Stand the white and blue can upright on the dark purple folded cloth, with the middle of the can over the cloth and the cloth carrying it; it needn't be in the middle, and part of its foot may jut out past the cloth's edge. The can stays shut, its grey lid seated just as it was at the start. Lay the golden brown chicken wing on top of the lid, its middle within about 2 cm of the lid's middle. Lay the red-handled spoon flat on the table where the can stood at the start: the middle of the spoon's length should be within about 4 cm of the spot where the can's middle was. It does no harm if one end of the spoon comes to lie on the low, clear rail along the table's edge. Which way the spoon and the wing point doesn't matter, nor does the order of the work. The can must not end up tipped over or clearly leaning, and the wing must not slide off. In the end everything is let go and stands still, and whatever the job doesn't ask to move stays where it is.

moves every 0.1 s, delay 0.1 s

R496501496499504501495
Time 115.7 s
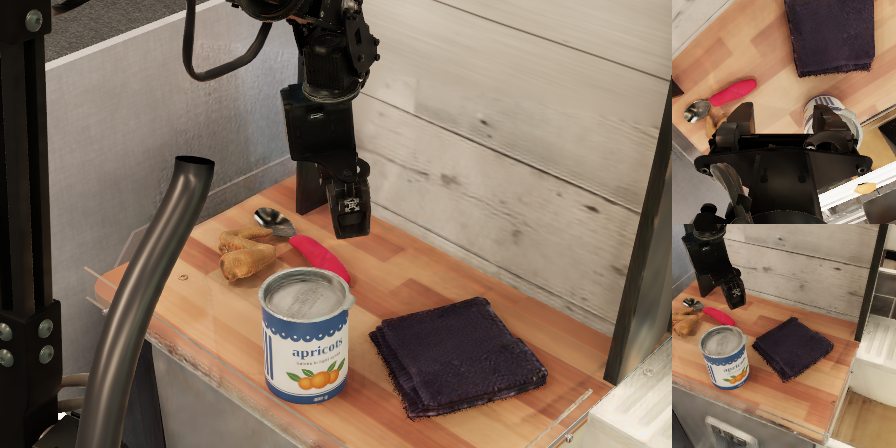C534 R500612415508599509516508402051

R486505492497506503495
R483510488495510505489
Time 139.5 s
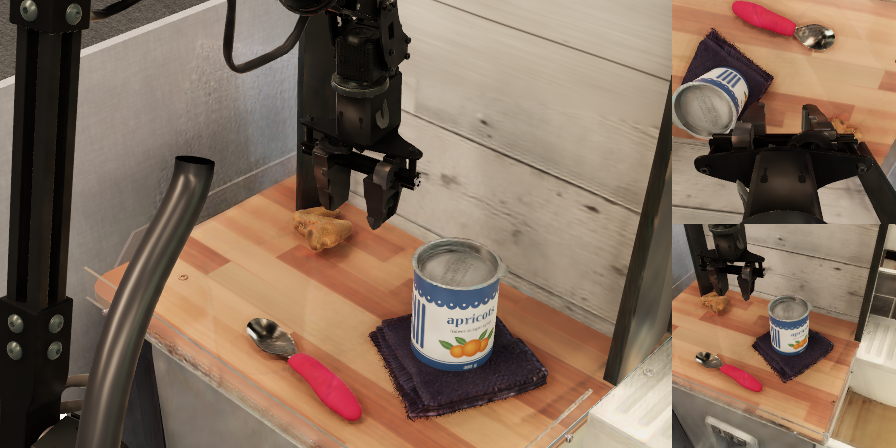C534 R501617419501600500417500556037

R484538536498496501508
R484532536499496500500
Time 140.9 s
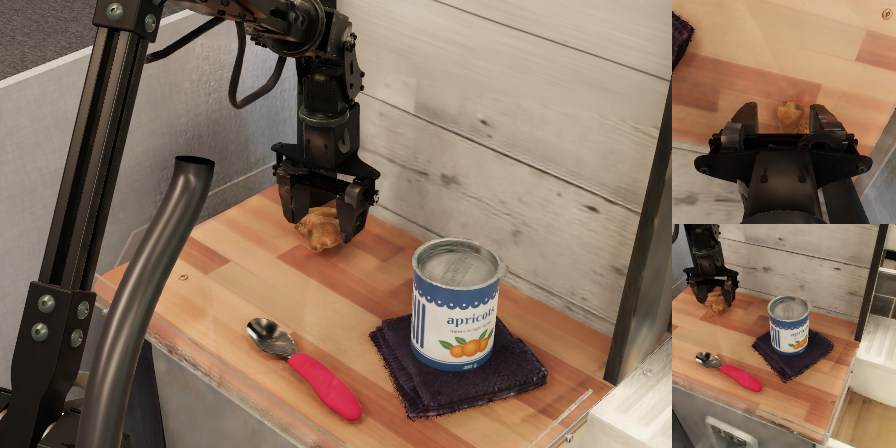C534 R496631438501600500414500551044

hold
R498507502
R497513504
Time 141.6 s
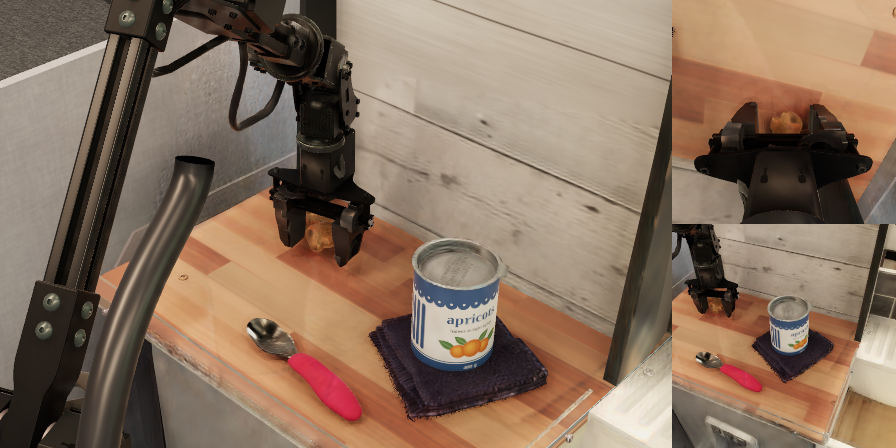C534 R494639439500600498414501551044

R500505500501500500474
R500502500501500500474
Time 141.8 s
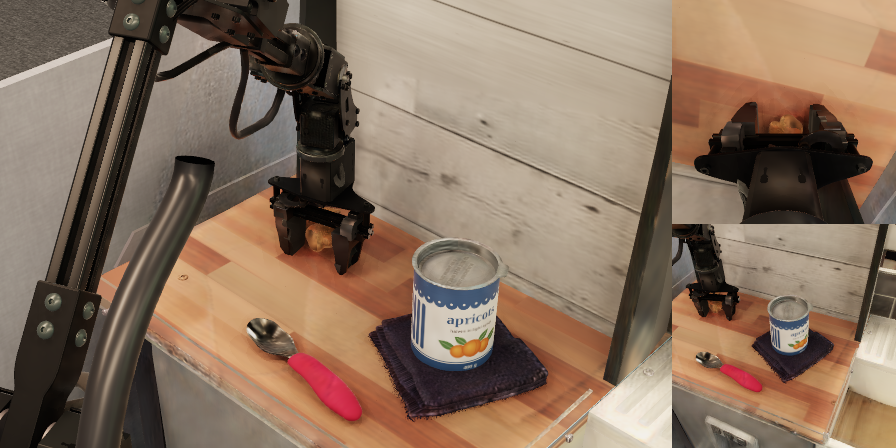C534 R495640440500600499414501551029

R500501500501499500487
R500500500501499500494
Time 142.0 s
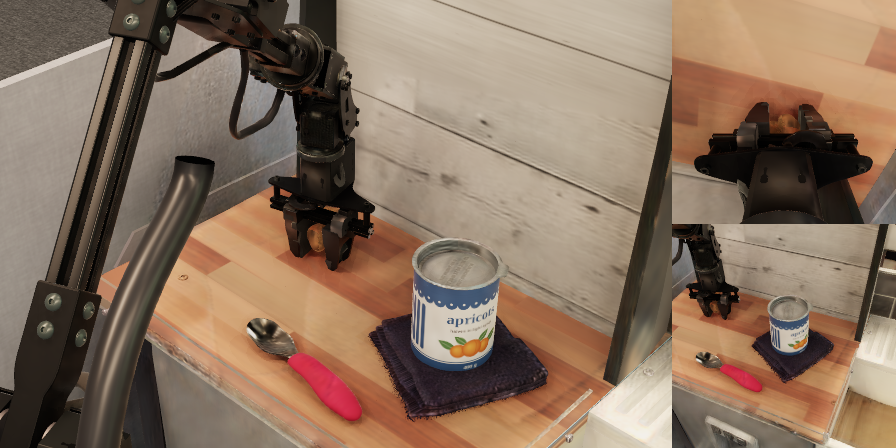C534 R495640440500600500414501551025

R500500500500500500494
R500500501500500500494
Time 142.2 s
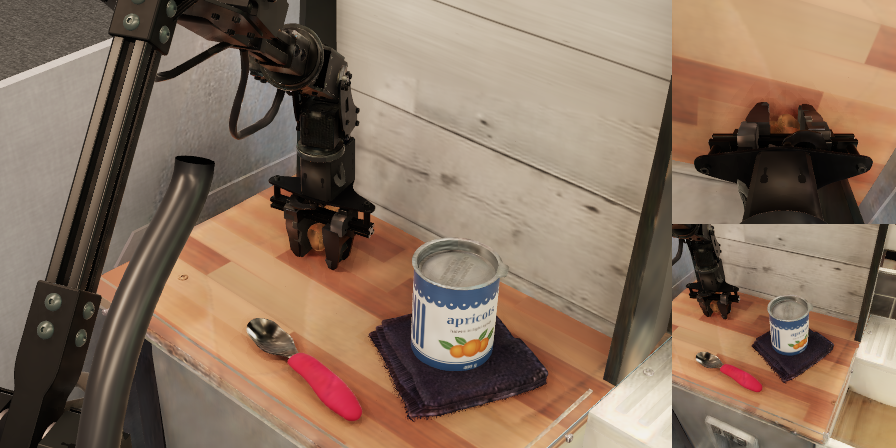C534 R495640440500600500414501551025

R500491501500499500505
R500482502
R501475501
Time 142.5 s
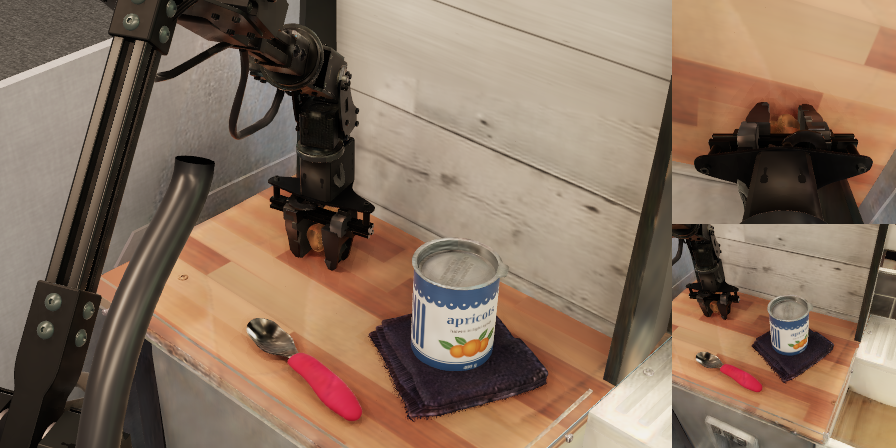C534 R494638439499600497414501551025

R501469503
R501470503
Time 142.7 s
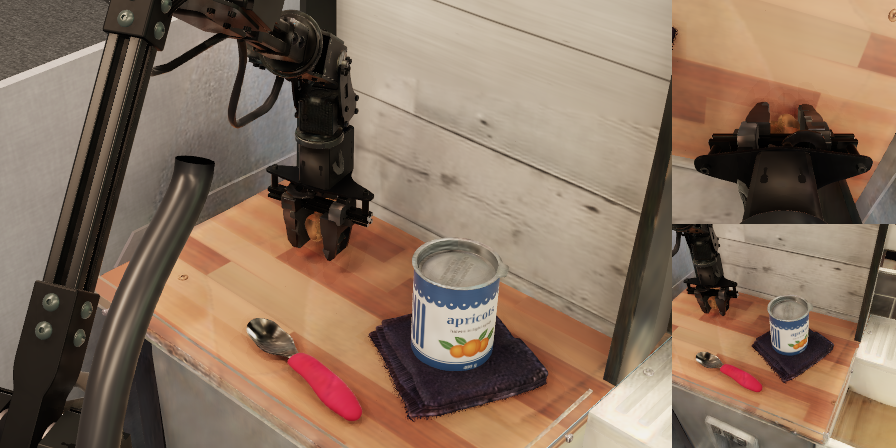C534 R494633439500600497414501551025

R501476502
R500486501
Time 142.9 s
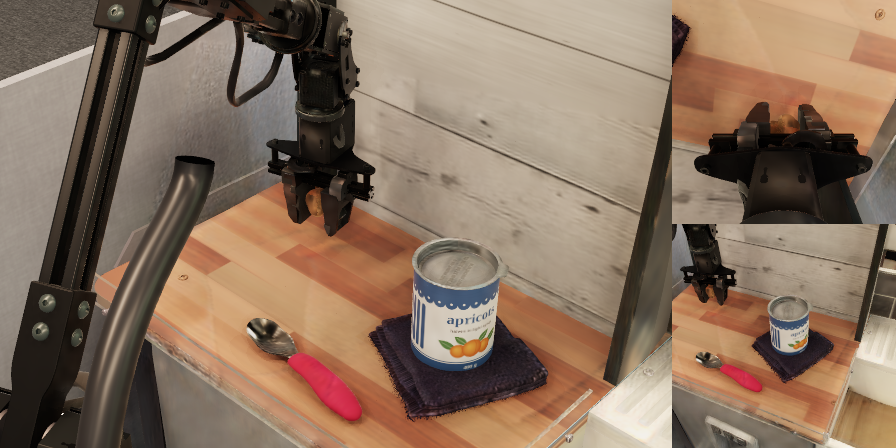C534 R494629439500600498414501551025

R501494501
R501497501
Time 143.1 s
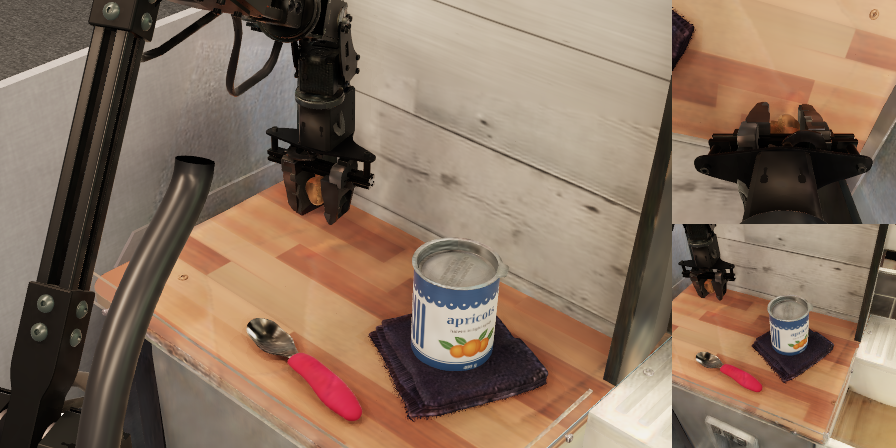C534 R494628440500600498414501551025

R501498500
R501498500
R501497501
R500498501
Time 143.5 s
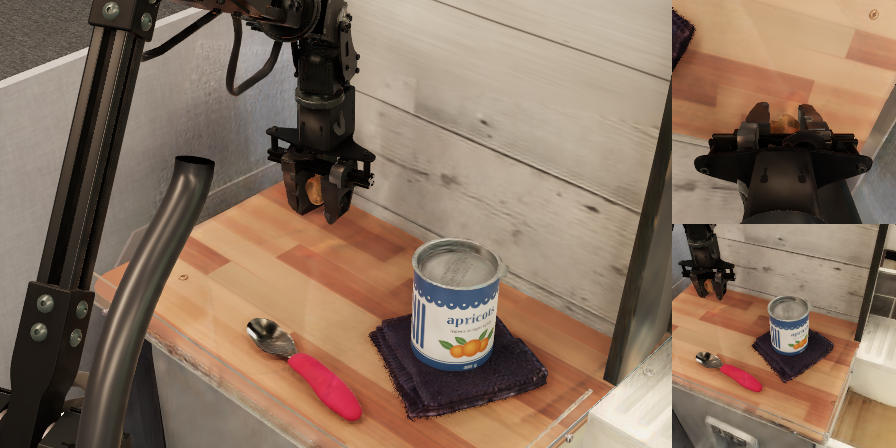C534 R494627440500600498414501551025

hold
hold
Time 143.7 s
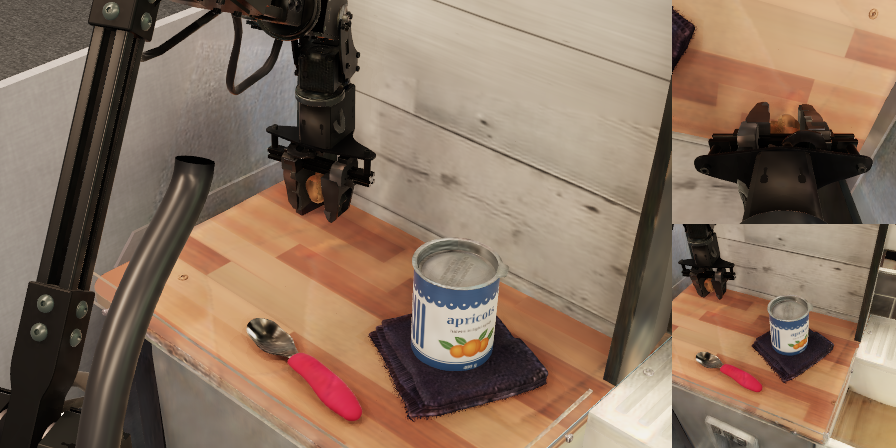C534 R495627440500600498414501551025

hold
R506496490
R511493482
R518481474
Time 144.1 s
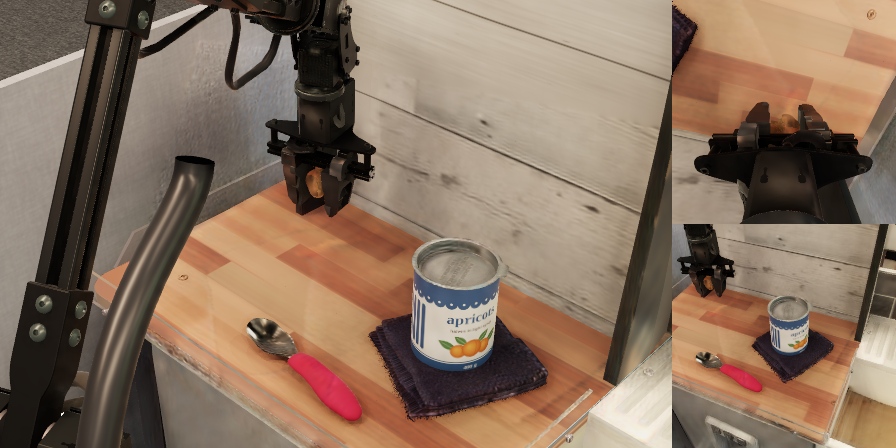C534 R494625438500600499413501549025

R523475469
R531473462
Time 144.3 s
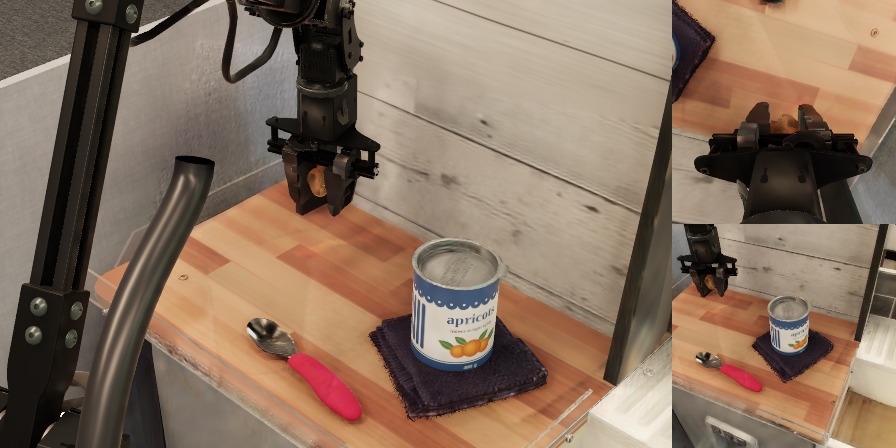C534 R499618431501600500412500548025

R533475458
R534486455
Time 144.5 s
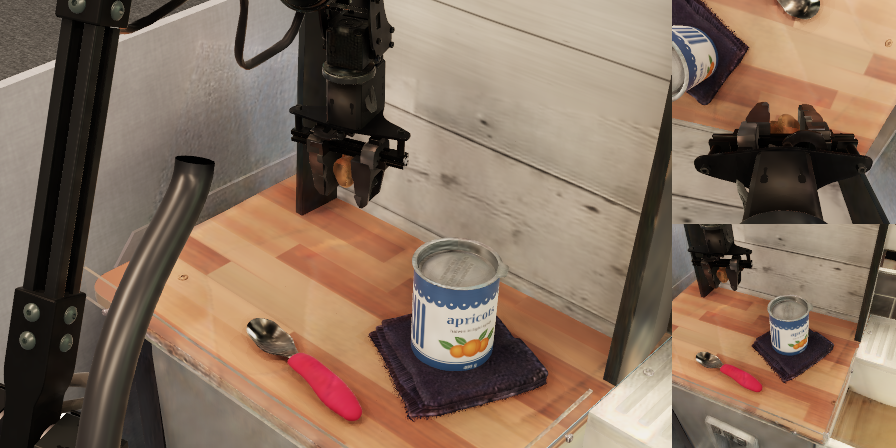C534 R504614422501600500412500548025

R534494454
R532500456499503500500
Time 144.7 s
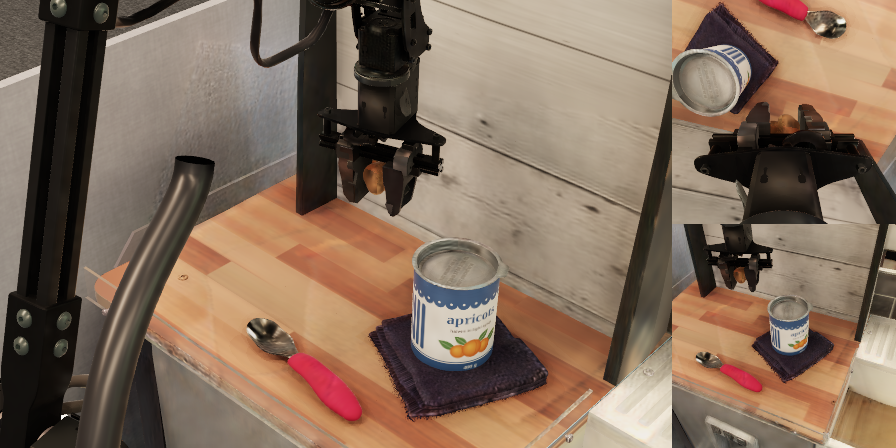C534 R508613415500600499412500547025

R530500460500503500500
R524502467
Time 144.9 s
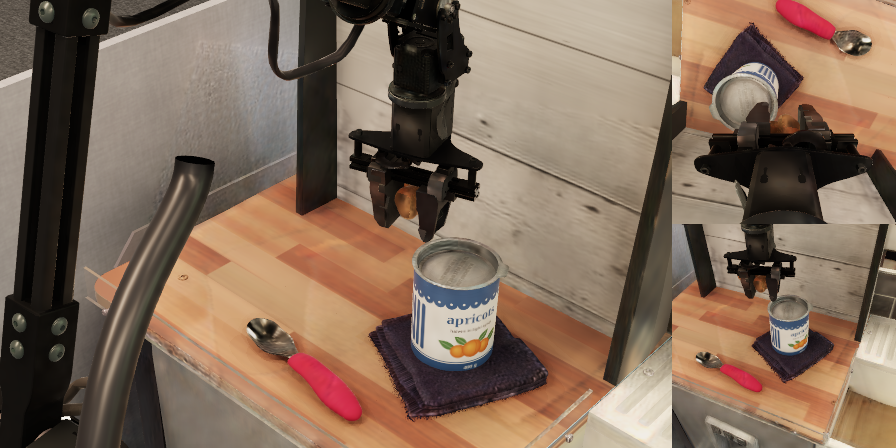C534 R514613408500600499412500548025

R519504474
R511511483
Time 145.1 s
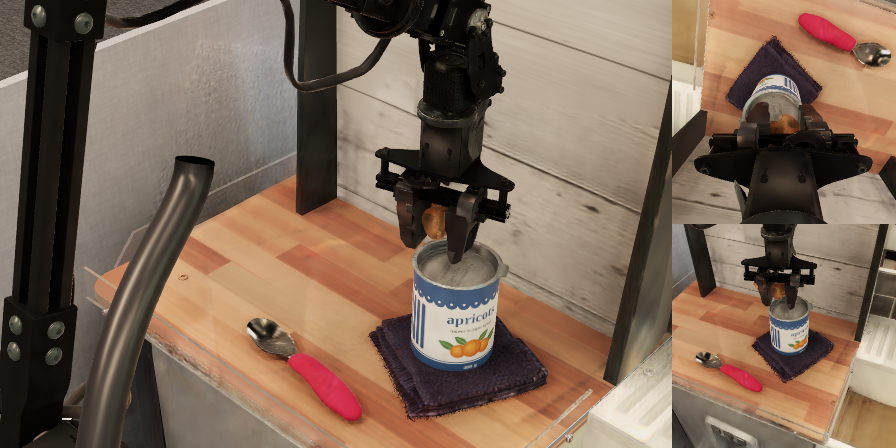C534 R517613403500600499412500548025

R506517490
R502514495
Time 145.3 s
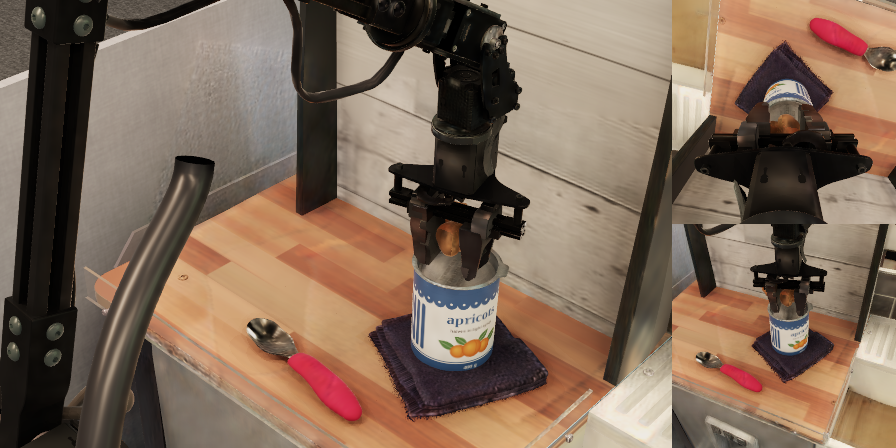C534 R518615401501600501413501549025

R501509496
R501506496
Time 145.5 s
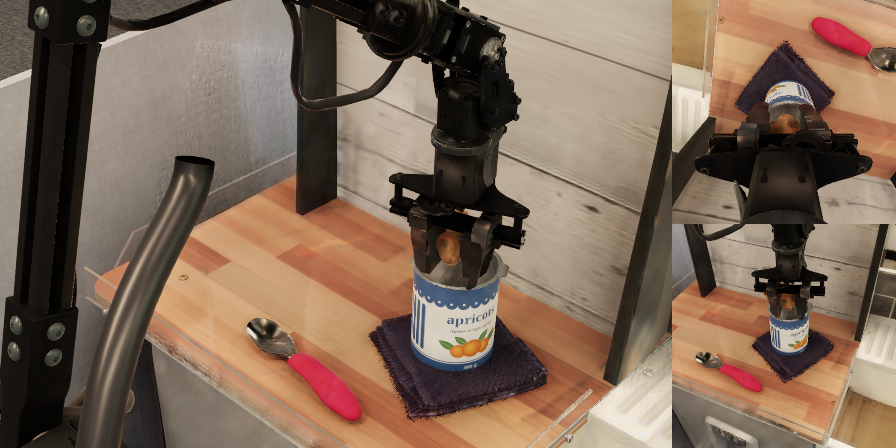C534 R518616401501600500413501549025

R502504496
R501504496
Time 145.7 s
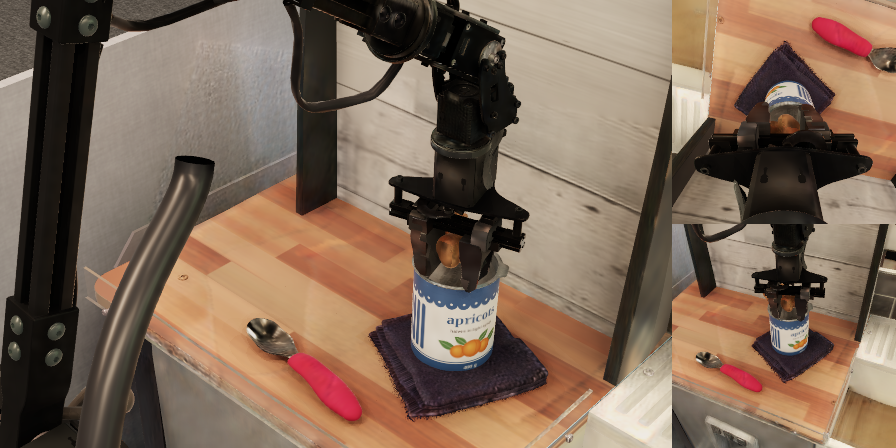C534 R518616401501600500413501549025

R501504497
R501504497
R501503497
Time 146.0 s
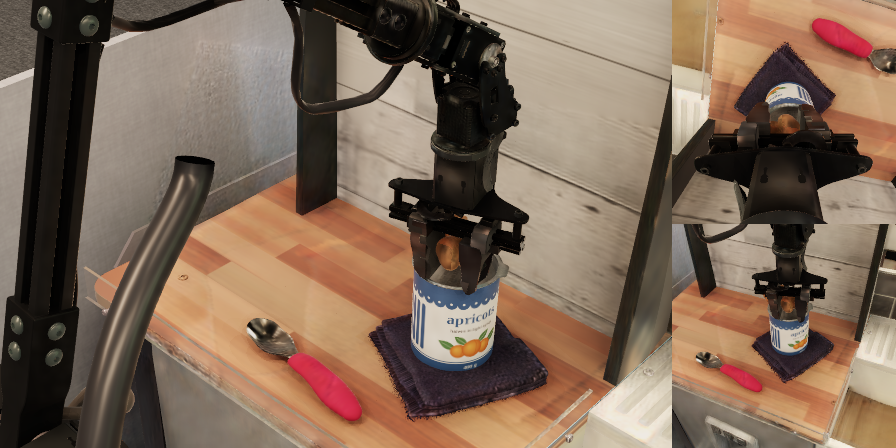C534 R518617401501600500413500549025

R501501498
hold
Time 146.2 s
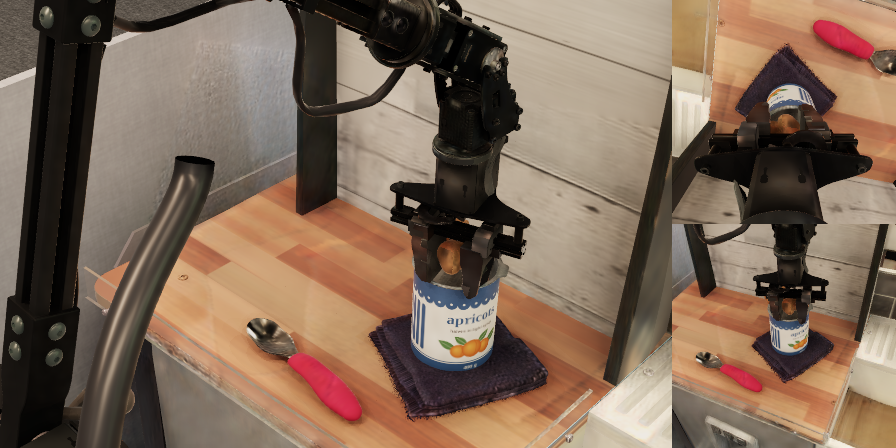C534 R518617400500600500413500550025

hold
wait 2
R500500500500500500515
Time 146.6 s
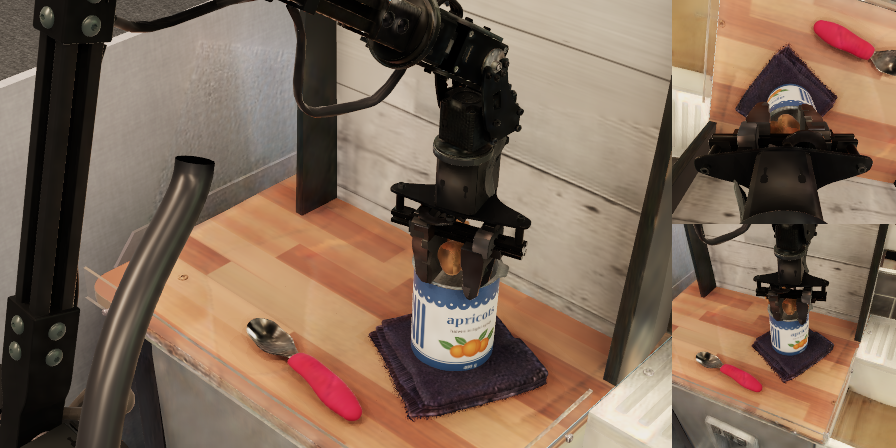C534 R518617400500600500413500550025

R501500500500500500515
R500500500500500500509
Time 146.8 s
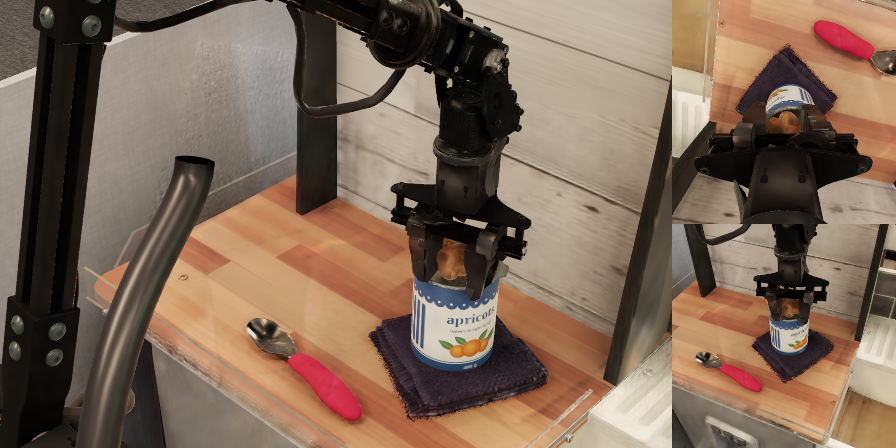C534 R518617400500600500413500550038

hold
hold
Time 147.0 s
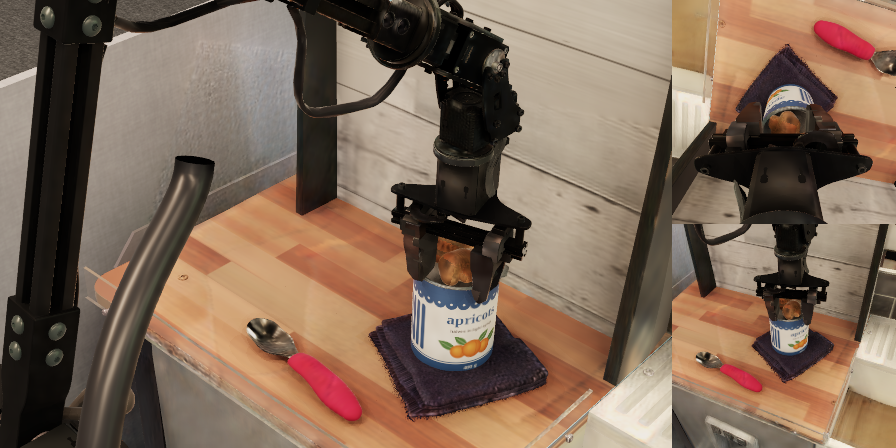C534 R518617400500600500413500550038

hold
R503489503
R505478506
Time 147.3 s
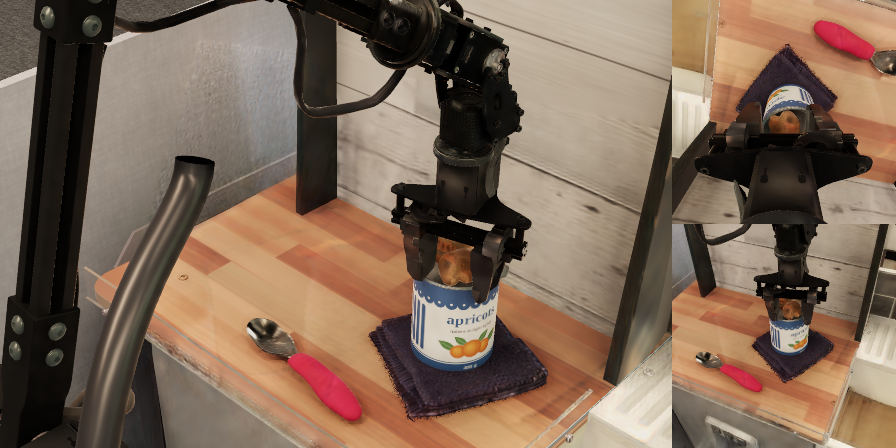C534 R518617400499600499413500550038

R503473504
R502473502
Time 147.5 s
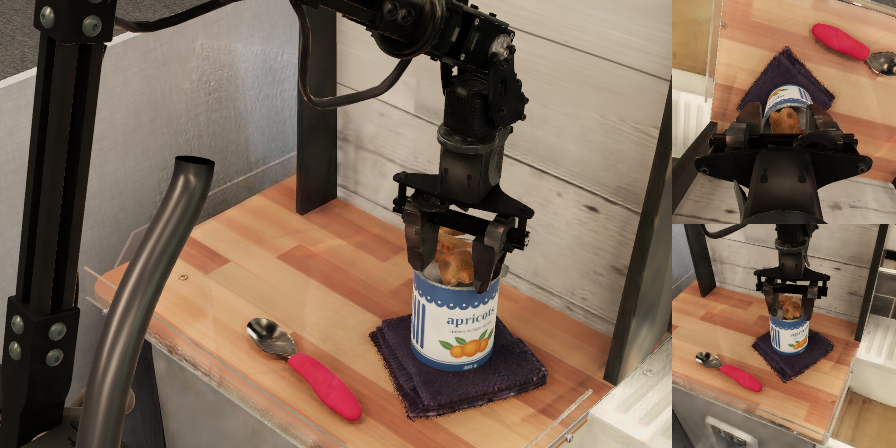C534 R519613400498600498413499550038

R501478501
R501483502
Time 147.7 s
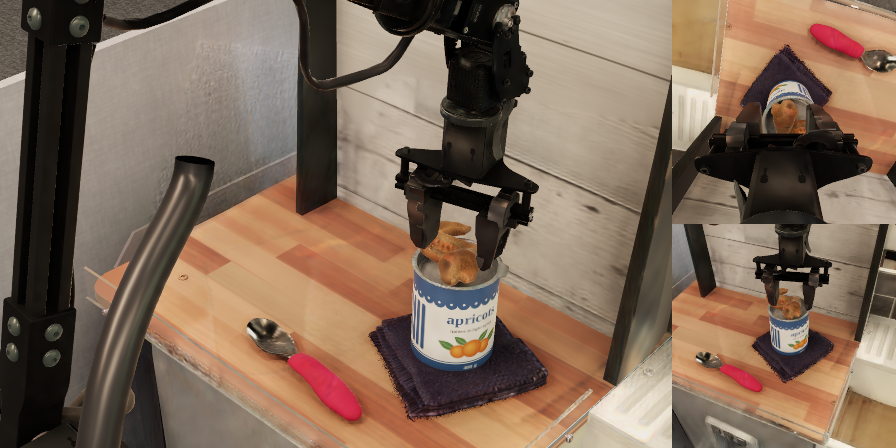C534 R519608401498600498413500550038

R500490501
R500495501
